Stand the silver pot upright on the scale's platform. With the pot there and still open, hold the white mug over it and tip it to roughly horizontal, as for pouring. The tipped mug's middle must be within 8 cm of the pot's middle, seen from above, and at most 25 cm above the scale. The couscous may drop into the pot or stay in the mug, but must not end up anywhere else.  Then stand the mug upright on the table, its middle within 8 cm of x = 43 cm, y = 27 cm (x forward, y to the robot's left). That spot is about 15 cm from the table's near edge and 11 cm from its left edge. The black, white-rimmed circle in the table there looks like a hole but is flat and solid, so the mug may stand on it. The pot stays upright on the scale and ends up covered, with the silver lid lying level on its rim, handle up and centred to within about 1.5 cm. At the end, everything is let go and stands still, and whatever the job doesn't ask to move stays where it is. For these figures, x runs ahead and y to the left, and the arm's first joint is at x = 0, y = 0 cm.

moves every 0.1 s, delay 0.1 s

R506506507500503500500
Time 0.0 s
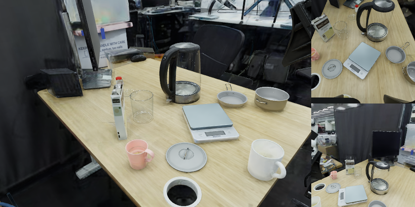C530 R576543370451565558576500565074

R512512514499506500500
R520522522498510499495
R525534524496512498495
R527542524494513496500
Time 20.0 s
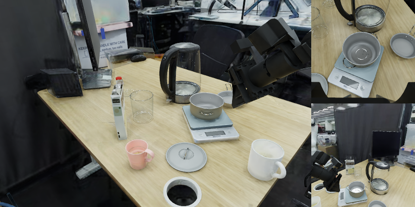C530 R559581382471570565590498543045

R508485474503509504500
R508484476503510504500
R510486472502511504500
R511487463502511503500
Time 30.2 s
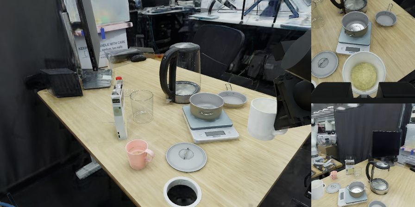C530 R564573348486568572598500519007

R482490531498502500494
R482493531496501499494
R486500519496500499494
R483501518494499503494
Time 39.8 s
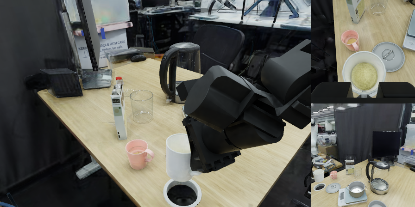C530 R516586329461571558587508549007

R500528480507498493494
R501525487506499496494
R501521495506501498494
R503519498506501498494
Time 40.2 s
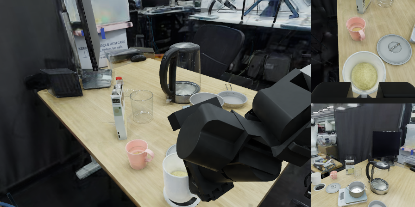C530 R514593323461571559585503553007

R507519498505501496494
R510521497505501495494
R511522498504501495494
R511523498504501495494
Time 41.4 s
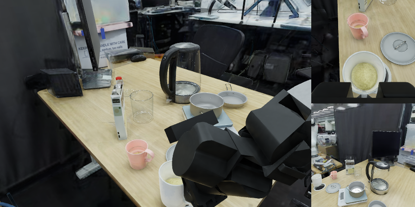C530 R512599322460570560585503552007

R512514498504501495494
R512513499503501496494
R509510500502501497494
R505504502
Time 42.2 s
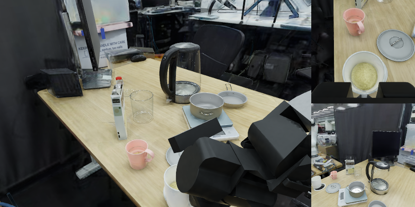C530 R515602322463569562586499552007

hold
R501501500500500499524
R501501500500500499524
R500501500500500499521
R500502498
R500502498
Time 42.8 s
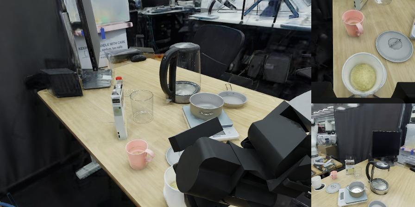C530 R515601323464568564586498551031

R499502497
R499502497
R501493493500499501500
R503483489
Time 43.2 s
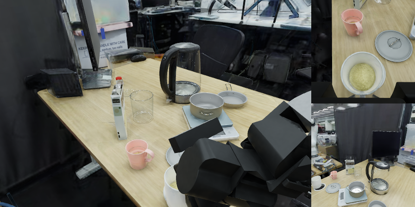C530 R516602323465568564586497551031

R507469482502499503506
R507454479504499506506
R504439480505501510509
R505432484505503512505
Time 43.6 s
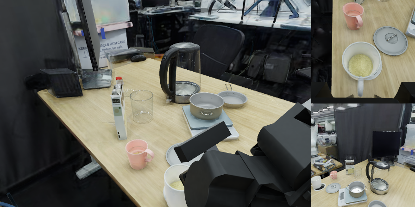C530 R521597316466569564584491553038

R500440506503511512506
R494448525502517512500
R491461526501515511500
R490473537500517510500
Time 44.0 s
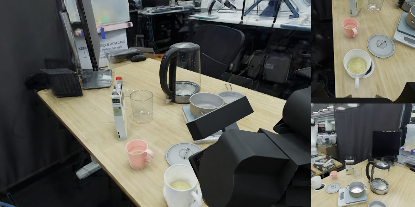C530 R522585316469566569588492547043

R492485542498518507500
R491491542498518505500
R492497544498518503500
R492499543497518503500
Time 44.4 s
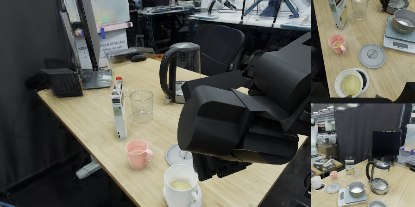C530 R521581328480566573595496530043

R492498539497516504500
R491497541497517504500
R491497542496518504500
R490499538496517505500
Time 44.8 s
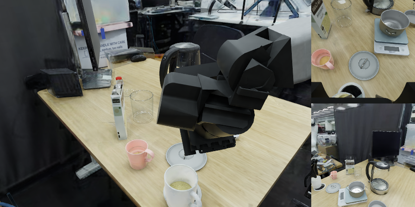C530 R520581341494567574599495513043

R491506539496516505500
R492511539496516504500
R492514536496515504500
R494522527497511504500
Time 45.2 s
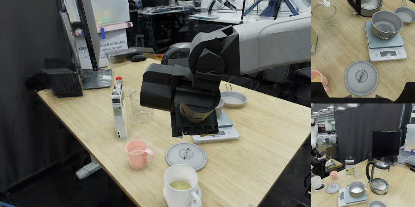C530 R518584356508569572600495494043

R495526517498507504500
R496525510498504503500
R500525507498502501500
R503526507498502499500
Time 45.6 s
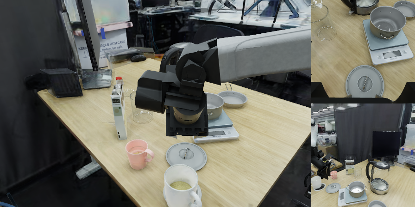C530 R516589360509570571599499489043

R506521506498502499500
R505518505
R505516505
R503514505
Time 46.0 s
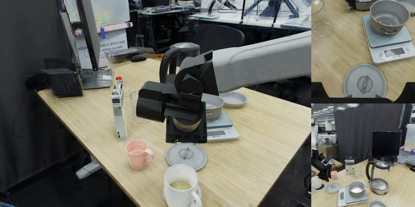C530 R516595360509570571599498488043

R504514505
R504514505
R505516505
R505514505
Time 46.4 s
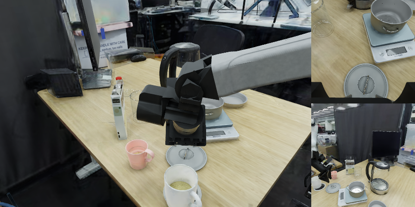C530 R516597361509570571599499488043

R505512504
R505510504
R505509504
R505509504
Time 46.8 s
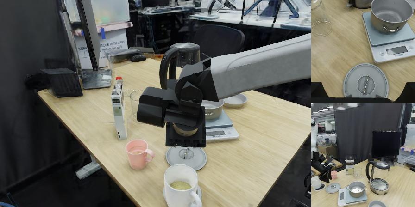C530 R516598361509570571599499488043

R505509504
R504506503
R502503502
hold
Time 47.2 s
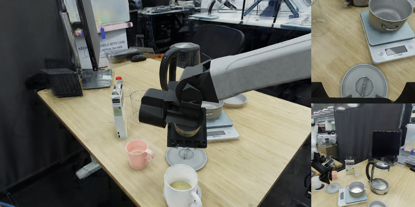C530 R517600362510571570599499486043

hold
hold
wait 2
R501506505
R501510510500501499500
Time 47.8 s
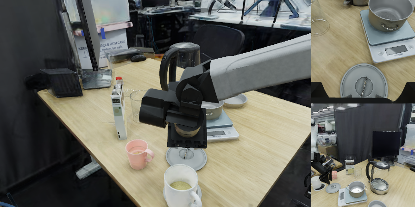C530 R517600362510571570599499487043

R504511511
R503511510
R499507507
R499505504
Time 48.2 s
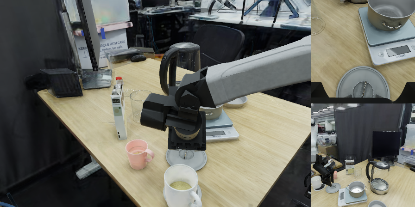C530 R517605366511571569599498485043

R501507502
R502508502500500499495
R502509503500501499495
R502509503
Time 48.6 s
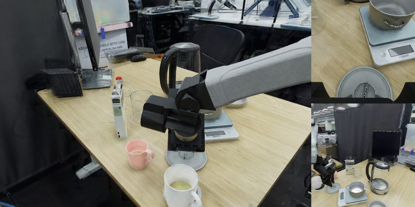C530 R517607366511571570599498486038

R501507503
R501502502
hold
hold
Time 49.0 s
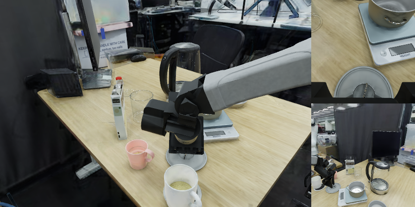C530 R518609366512571569599497485038

hold
R500499501
R500499501
hold
R500498501
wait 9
R499499500500500500462
R499499500500500500462
R499498500500500501477
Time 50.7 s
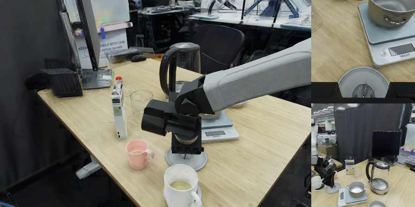C530 R518609366512571569599497485013

hold
hold
hold
hold
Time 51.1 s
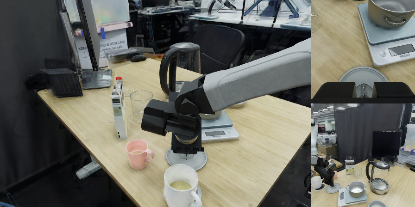C530 R518609367512571569599498485002

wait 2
R498488498502500500498
R496477495504500500498
R499455496505500500498
R498433501506499502498
R500418508505499506498
R495428508505499508498
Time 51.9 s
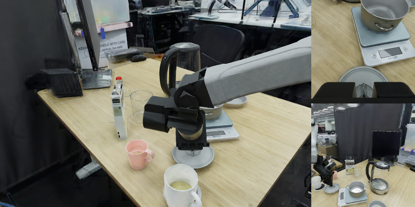C530 R522603365518571568598490484002

R501426511503498508498
R507439513501499505498
R512448514499499503498
R504460510500499504498
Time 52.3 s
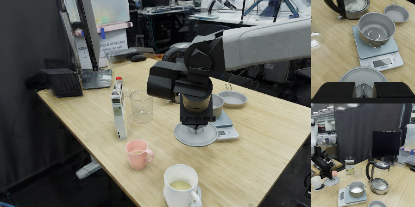C530 R524586368515571569599494484002

R498470504501498504498
R495477499501497504498
R495480498501498503498
R495480498501498503498
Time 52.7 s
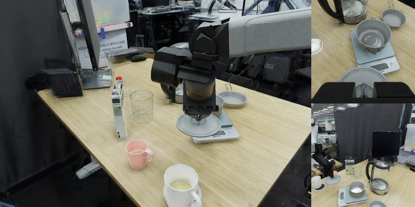C530 R526583370515571568598495483002

R495479498501498504498
R495484499501498503498
R497488498
R498493499
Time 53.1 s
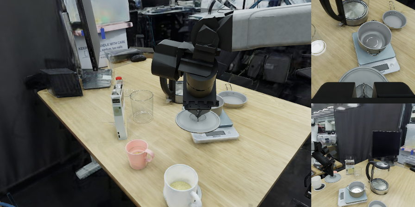C530 R525579370513571569599497484002

R500497499
hold
hold
hold
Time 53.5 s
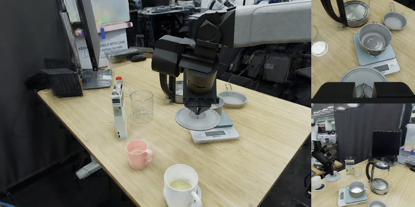C530 R525578370512571569599498485002

hold
R505498507500496500498
R509496514500492500498
R519496523500485498498
R529500533499481495498
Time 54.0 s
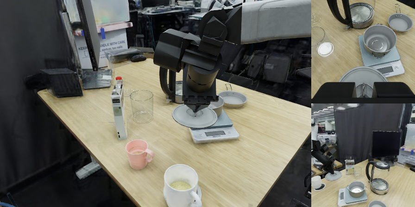C530 R523575372504571571599504490002

R537507537498478492498
R538514535498476489498
R535519529497474488498
R530520524496474489498
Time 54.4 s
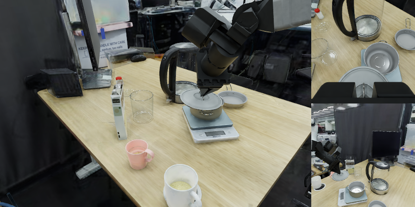C530 R531572386490568573599506508002

R522519514496479490498
R519517512496481492498
R515516511497483495498
R515515511497485496498
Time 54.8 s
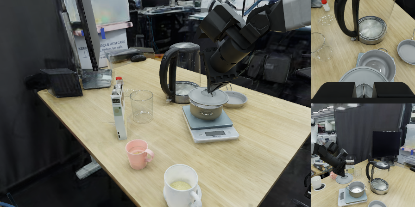C530 R537573393480570568596501527002

R516514511498488496498
R512514507498490496498
R510514504498492497498
R509514503498493497498
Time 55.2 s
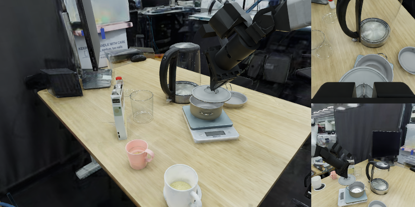C530 R541574398473570566592500539002

R511513504498494498498
R511513506498494498498
R512513506498495498498
R510513504498496498498
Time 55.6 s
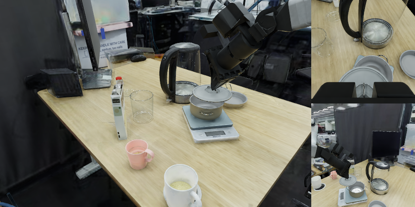C530 R542574400470571564590500543002

R508513501498497498498
R507512499498498498498
R506512499
R507512499
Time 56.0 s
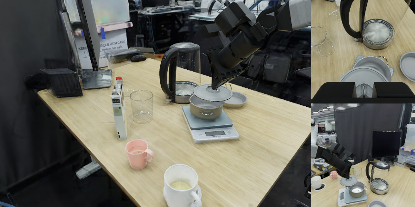C530 R542574400468571562588499547002

R507512500
R506510500
R504506500
R501504500
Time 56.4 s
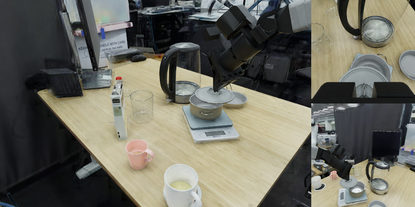C530 R544577400468572562588499547002

R501503500
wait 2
R498503509
R496504518
R494506529
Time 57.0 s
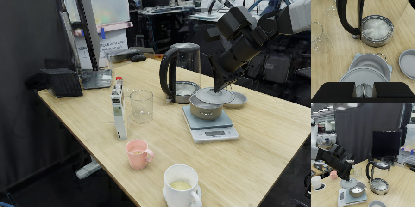C530 R544577401468572562589499547002

R490509535
R493513524
R493518519498499498498
R492519517498499498498
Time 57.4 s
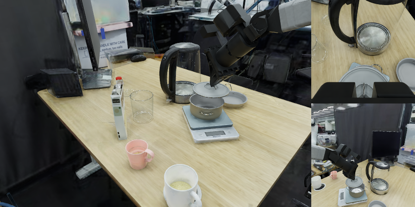C530 R544577410468571563589499546002

R492516516
R495519511
R496520507
R495518505
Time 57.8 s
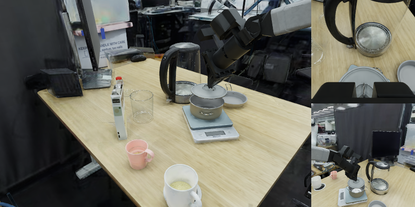C530 R543580413468571563589499546002

R495520504
R496522503
R497524502498500498498
R499528500497500497498
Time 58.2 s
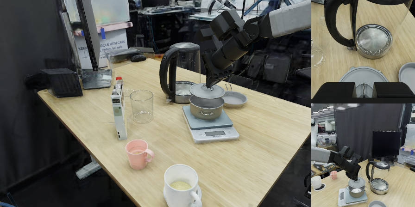C530 R542580415467570564589500546002

R500531499496500497498
R501534498496500496498
R501532498496500496498
R502528498496500496498
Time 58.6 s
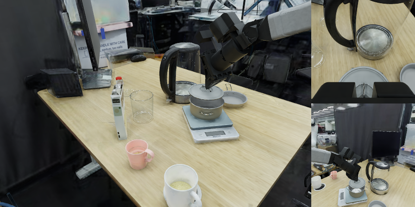C530 R541582415467569564589500546002

R501525498496500497498
R501523499496500497498
R501523499496500497498
R501523499496500497498
